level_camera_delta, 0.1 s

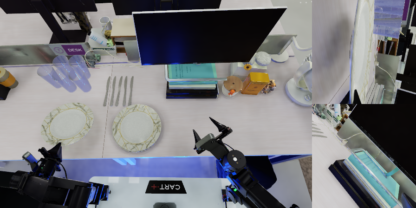R 167 730 246, -47 3 88, 67 -63 38, 88. L -472 806 189, 8 35 93, 3 -94 35, 4. Camera 927, -4 90 43, 100 4 0

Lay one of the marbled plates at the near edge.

R479496499507492489500 L468506497496486500496
